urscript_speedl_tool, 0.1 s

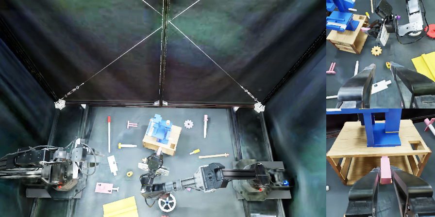R 16 1146 335, 26 25 93, 96 1 -27, 13. L -228 968 249, 83 54 9, 5 9 -99, 23. Camera 1231, 3 89 45, 100 -3 0

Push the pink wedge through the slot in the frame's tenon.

speedl(in_tool([0.005, 0.000, 0.003, 0.00, 0.00, 0.00]), a=5) # right
rq_move(255) # right
speedl(in_tool([0.000, 0.000, 0.000, 0.00, 0.00, 0.00]), a=5) # left
rq_move(156) # left
